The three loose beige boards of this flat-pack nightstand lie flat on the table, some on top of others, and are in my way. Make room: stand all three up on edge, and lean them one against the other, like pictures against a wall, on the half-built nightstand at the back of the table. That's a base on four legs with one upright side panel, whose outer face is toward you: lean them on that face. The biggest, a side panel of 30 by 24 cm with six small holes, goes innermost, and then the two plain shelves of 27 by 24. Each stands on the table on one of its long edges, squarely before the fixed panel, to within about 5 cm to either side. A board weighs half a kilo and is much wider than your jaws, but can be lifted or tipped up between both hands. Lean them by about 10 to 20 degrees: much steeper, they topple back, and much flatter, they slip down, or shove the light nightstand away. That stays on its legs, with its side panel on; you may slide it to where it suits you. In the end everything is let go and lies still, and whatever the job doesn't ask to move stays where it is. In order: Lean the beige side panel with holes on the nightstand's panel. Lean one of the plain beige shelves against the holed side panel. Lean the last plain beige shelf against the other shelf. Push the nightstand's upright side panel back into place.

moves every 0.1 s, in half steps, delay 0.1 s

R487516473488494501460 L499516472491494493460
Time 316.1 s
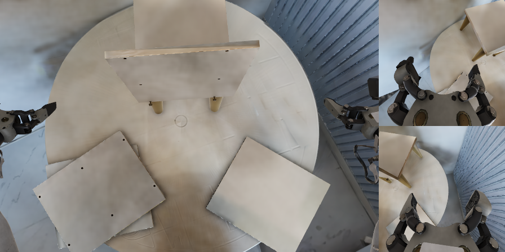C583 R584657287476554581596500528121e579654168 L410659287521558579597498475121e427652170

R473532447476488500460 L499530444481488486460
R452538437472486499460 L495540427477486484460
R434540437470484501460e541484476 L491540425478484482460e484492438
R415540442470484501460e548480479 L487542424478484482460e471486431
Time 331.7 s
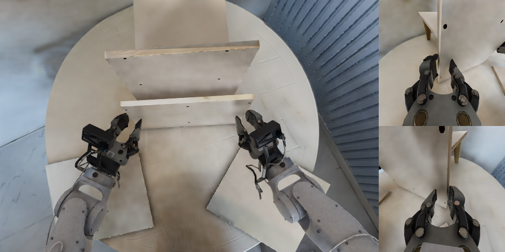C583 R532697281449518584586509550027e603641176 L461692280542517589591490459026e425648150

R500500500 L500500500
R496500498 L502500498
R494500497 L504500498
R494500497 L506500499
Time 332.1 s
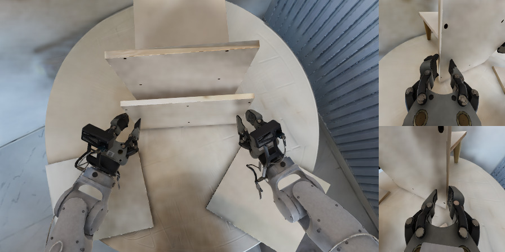C583 R533697281449518584586509550024e602642175 L461692280542517589591490459024e425648150

R494500497 L506500499
R494500497e484514478 L506500499
R494500497e466526457 L504500498
R496500498e455532447 L504500498
R496500496e449532449 L504500498
R496500496e443530450 L504500498
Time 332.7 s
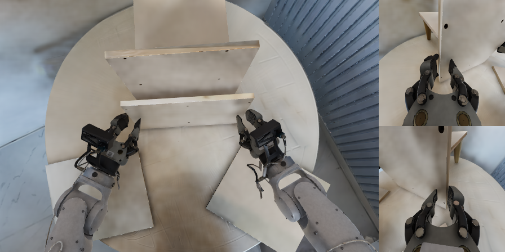C583 R533697281449519584586508551024e596646168 L461692280542517589591490459024e425648150

R496500498e438528454 L506500499
R496500498e436526460 L506500499
R496500496 L504500498
R496500496 L506500499
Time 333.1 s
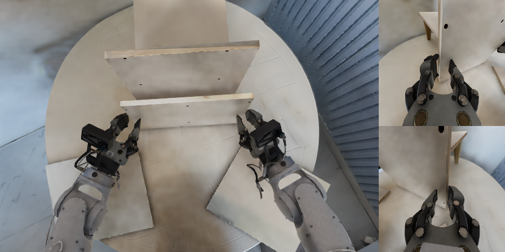C583 R533697281449518584586509550024e587650162 L461692280542517589591490459024e425648150

R496502496 L506500499
R496502496 L506500499
R496502496 L506500499
R496502496 L506500499
R496502496 L506500499
R496502496 L506500499
R509500493500498500514 L493500493500502500514
R521500490500498500506 L481500490500502500506
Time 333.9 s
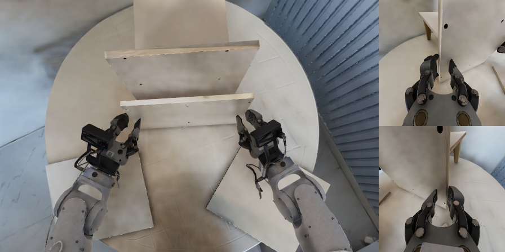C583 R532697281449518584586510551028e586650159 L461692280543517589590489458028e425648149

R531500473488504501500 L488500475488504503500
R536502455474510503500 L505498464475508506500
R538502441469512505500 L524498460471510507500
R546506440469512505500 L530502463469510509500
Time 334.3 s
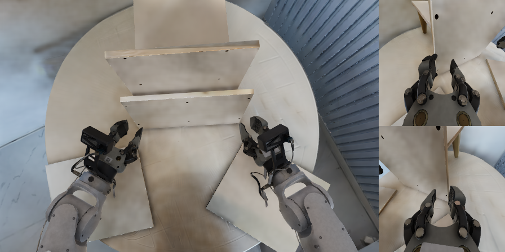C583 R536696273451528583587521544030e589647153 L463693273547532582588486455030e423647146

R557510435467512505500 L542506460469512507500
R563510430467512505500 L552506461469512507500
R570514424467510505492 L560510460469512507492
R574516423467510505492 L564510462469512505492
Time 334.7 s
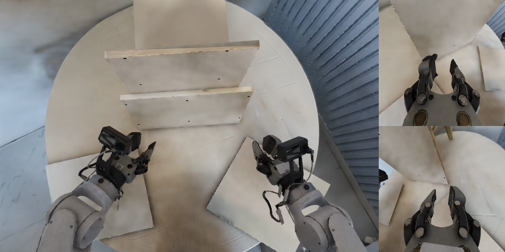C583 R546697259455543578588537530027e594640141 L473697263551554567585480451027e425647145

R580518421468512503495 L568514462469512505495
R580520419468512503500 L570516465469512507500
R582522418468512503500 L574518465469512507500
R584524418468510503500 L576518465469512505500
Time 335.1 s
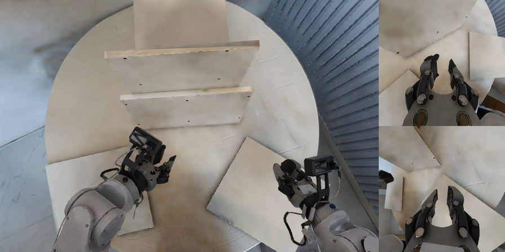C583 R560700244458558570587547513022e599630132 L487701254553570547582472449023e431649149

R584526420467510505500 L576522465469512505500
R584524422467510505500 L575524469469512507500
R582528426468512503500 L571526471469512507500
R581530430468512503500 L567526472469512507500
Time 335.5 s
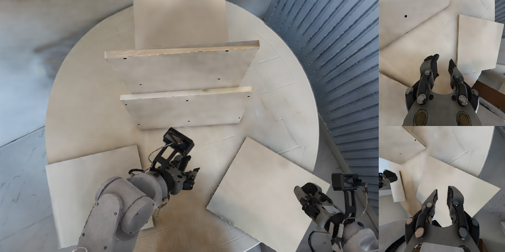C583 R573705229459570558584554494022e602621127 L502707245553582524578464449023e439651158

R570528441470510503500 L556526477469510505500
R563526448472508501500 L550524483471510505500
R552522459476506502500 L537522488477508506500
R545520468478506502500 L531520491480506504500
